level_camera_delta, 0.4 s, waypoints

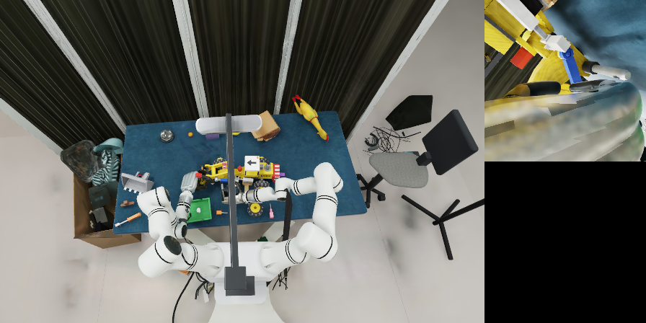R -68 1262 523, -23 35 91, -69 59 -41, 11, tips -5 94 115, -19 106 145, -18 82 83, -33 77 73, -53 77 67. L -178 1301 556, 72 63 31, -27 -16 95, 8, tips -6 99 127, 14 108 156, 19 77 104, 39 77 99, 54 76 80. Camera 1356, 0 89 45, 100 0 0

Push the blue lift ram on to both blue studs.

R477505504498500503495t500500499i500499499 L500500500500500500492t500500501i500499500r500500500
